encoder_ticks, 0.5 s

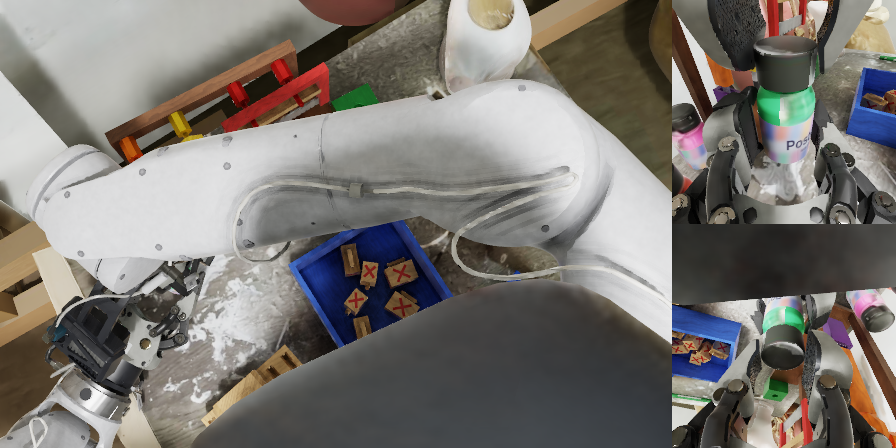R joints 9 -103 -25 -62 -7 -41 64, 380 117 153, 0 0 -100, 88 48 0, 35. L joints 35 -50 27 -71 29 2 66, 385 111 100, 58 -81 8, -81 -58 0, 41. Camera 181 7 1022, 19 -8 -98, -38 -92 0
2151,871,1769,1347,1970,1578,2773,35,2449,1481,2359,1241,2373,2071,2800,41

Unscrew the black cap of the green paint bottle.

2152,880,1799,1336,1960,1550,2796,0,2449,1481,2358,1240,2374,2070,2800,0
